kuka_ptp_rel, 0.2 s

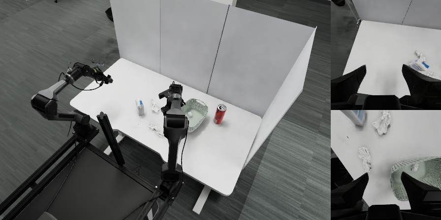R joints 30 105 -84 4 66 -41, 330 -101 144, 4 14 -99, 93 -37 -1, 84. L joints 5 55 -48 0 50 1, 258 333 248, 57 6 -82, 15 -99 2, 89. Camera -326 -486 1149, 51 33 -79, 54 -84 0

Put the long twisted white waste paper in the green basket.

R: PTP_REL {A1 4.67, A2 -0.56, A3 2.88, A4 -1.69, A5 -1.16, A6 3.71}
R: GRIP(83.7)
L: GRIP(89.5)
